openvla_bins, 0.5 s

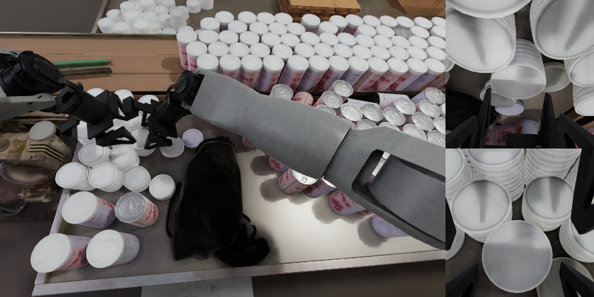R -216 -38 563, -72 46 51, -25 -87 42, 74. L -245 -50 515, 34 30 89, -35 -84 41, 75. Camera 550, 6 -46 -89

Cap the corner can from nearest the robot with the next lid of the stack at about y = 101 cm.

128 130 132 128 128 128 207 129 133 137 128 128 128 211
